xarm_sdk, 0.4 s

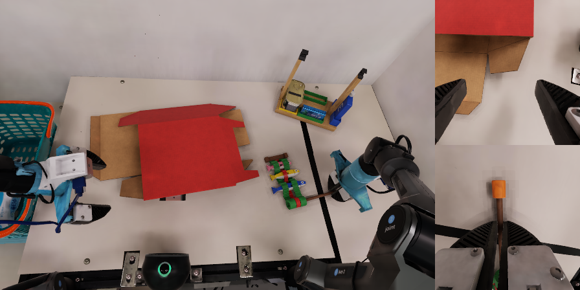R 220 -424 26, 1 -7 -100, -97 -23 1, 7. L 221 200 89, 16 -59 -79, -98 -19 -5, 92. Camera 2 -1 711, 47 -12 -88, -5 -99 10
right.set_servo_cartesian([219.6, -424.2, 25.8, 179.5, -3.7, -76.4])
right.set_gripper_position(64)
left.set_servo_cartesian([220.8, 199.6, 89.2, -176.6, -37.4, -80.8])
left.set_gripper_position(846)

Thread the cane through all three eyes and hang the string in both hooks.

right.set_servo_cartesian([214.1, -398.5, 25.3, 179.7, -4.1, -76.0])
right.set_gripper_position(0)
left.set_servo_cartesian([220.6, 199.6, 89.2, -176.6, -37.3, -80.9])
left.set_gripper_position(848)
